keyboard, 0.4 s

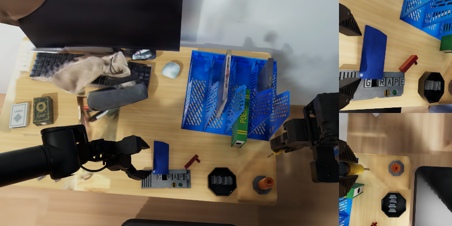R 317 832 195, 0 100 0, -100 0 0, 22. L -75 1021 195, 54 84 8, 10 3 -99, 77. Camera 1071, 0 94 34, 100 0 0

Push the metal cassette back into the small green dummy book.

R> x22 L> a3 r7 s49 k1 e5 l6
